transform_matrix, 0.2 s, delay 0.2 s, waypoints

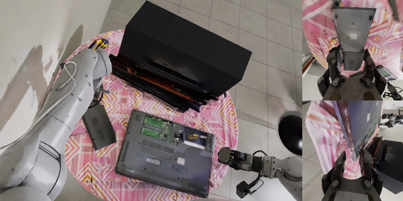R 255 -326 34, 34 76 -56, 35 45 82, 42. L 499 163 21, 1 0 -100, 42 -91 0, 63. Camera 151 201 868, 36 -29 -89, -11 -96 27
right matrix: -0.874 0.349 0.337 0.255 0.471 0.447 0.761 -0.326 0.115 0.824 -0.555 0.034; gripper: 0.042
left matrix: 0.905 0.425 0.010 0.499 0.425 -0.905 0.001 0.163 0.010 0.004 -1.000 0.021; gripper: 0.063

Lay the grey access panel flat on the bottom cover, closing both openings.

right matrix: -0.874 0.349 0.337 0.255 0.471 0.446 0.761 -0.325 0.115 0.824 -0.554 0.035
left matrix: 0.930 0.366 0.045 0.493 0.369 -0.924 -0.103 0.166 0.004 0.112 -0.994 0.019; gripper: 0.088
